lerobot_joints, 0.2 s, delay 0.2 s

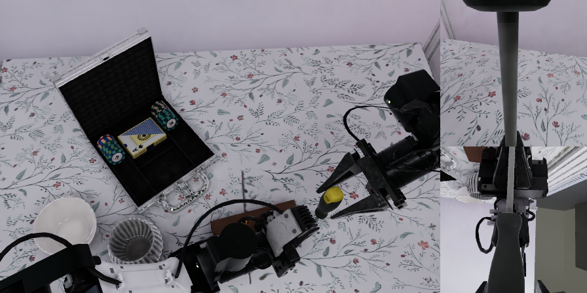R joints 16 97 86 -84 -60 81, 240 -176 245, -27 82 -51, -93 -35 -6, 41. L joints -66 135 77 47 3 1, 247 -174 95, 36 -92 -18, -93 -36 -1, 4. Camera 17 -18 811, 50 1 -87, -3 -100 -2
{"right_j1.pos": 16.1, "right_j2.pos": 97.0, "right_j3.pos": 86.2, "right_j4.pos": -83.5, "right_j5.pos": -60.3, "right_j6.pos": 80.8, "right_grip.pos": 43, "left_j1.pos": -66.3, "left_j2.pos": 134.7, "left_j3.pos": 76.8, "left_j4.pos": 47.1, "left_j5.pos": 2.5, "left_j6.pos": 1.2, "left_grip.pos": 4}

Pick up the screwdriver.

{"right_j1.pos": 26.8, "right_j2.pos": 95.6, "right_j3.pos": 96.0, "right_j4.pos": -84.0, "right_j5.pos": -32.1, "right_j6.pos": 97.5, "right_grip.pos": 45, "left_j1.pos": -66.4, "left_j2.pos": 134.5, "left_j3.pos": 76.7, "left_j4.pos": 47.2, "left_j5.pos": 2.7, "left_j6.pos": 2.8, "left_grip.pos": 0}
